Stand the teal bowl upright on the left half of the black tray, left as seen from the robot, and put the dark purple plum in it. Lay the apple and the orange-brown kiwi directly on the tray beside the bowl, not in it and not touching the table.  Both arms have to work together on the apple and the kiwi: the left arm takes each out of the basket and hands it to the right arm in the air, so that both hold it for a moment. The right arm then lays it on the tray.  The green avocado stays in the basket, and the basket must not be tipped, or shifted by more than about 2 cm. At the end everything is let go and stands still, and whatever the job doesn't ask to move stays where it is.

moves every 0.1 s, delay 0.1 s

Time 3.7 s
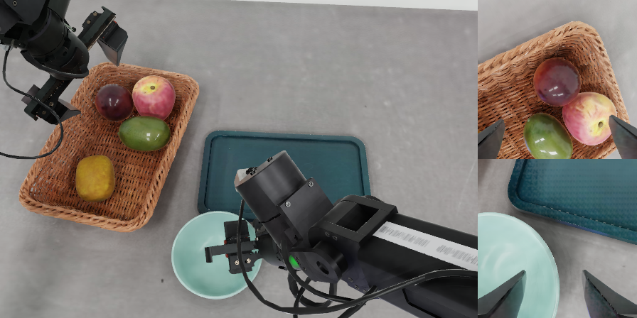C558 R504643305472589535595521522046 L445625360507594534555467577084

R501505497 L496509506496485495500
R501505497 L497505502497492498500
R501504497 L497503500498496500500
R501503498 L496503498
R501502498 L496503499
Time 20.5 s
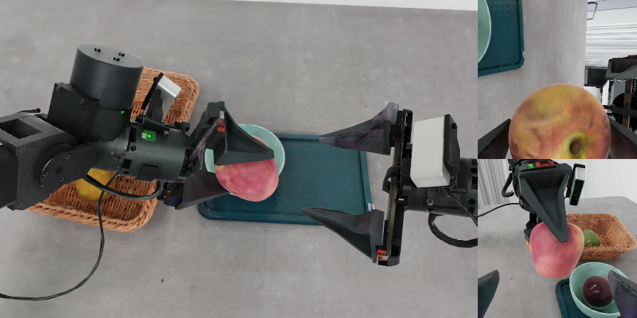C558 R519603309408528526528501596090 L503610314590543507543410500072

L501494497501502498490
L500494497501502498490
L500495498
L500497499
hold
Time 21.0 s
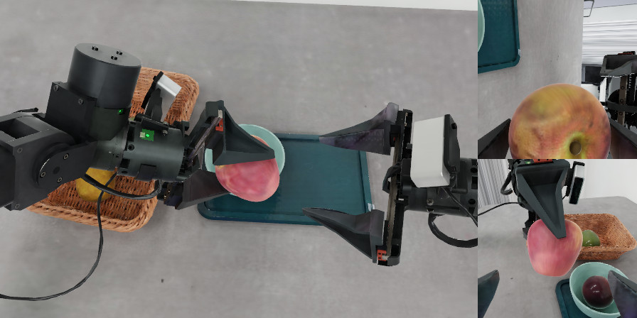C558 R519603309408528526528501596090 L503609313591541506542409499072

hold
R495502501
R489504502
R477508507
R468510511
R467510512
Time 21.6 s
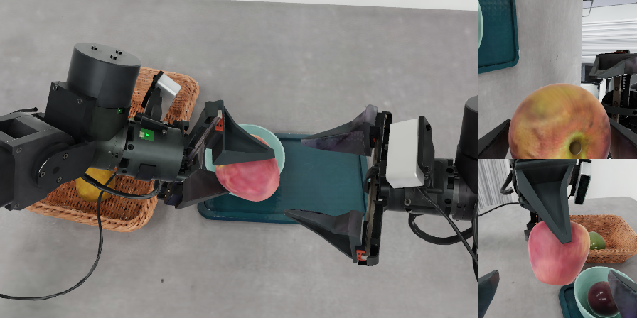C558 R512605310407528524526502597090 L503609313591541506541409498072

R470508512
R477505511
R482502510
R489500508
R493499507
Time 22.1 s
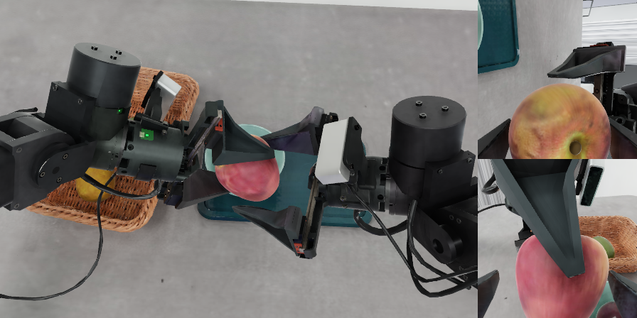C558 R500610313407528525526502596090 L503609313591541506541409498072

R497498505
R499498504
R500498504
R500498504
R500499504
R501499503
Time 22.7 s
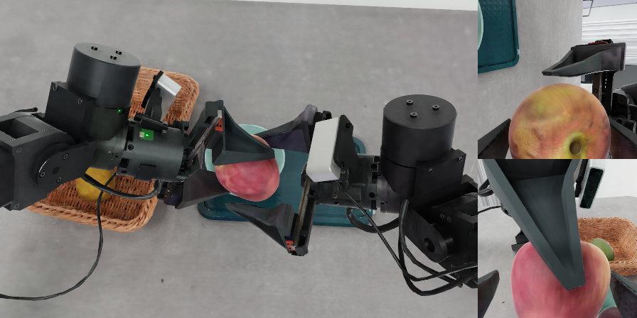C558 R499610314407528525527502596090 L503609313591541506541409498072

R501499502
R500499502
hold
hold
hold
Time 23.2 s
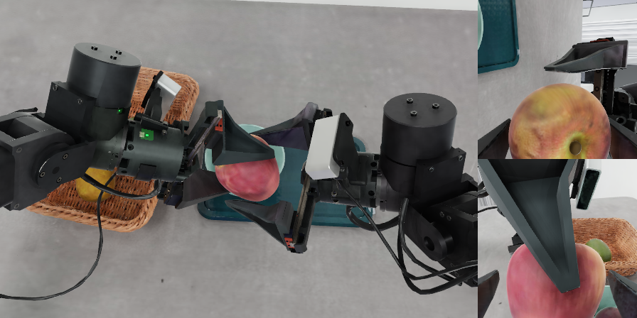C558 R499609315408528526528501596090 L503609313591541506541409498072

hold
R500500500500500500460
R500500500500500500460
R500500500500500500460
R500500499500499500460
R500500499500499500460
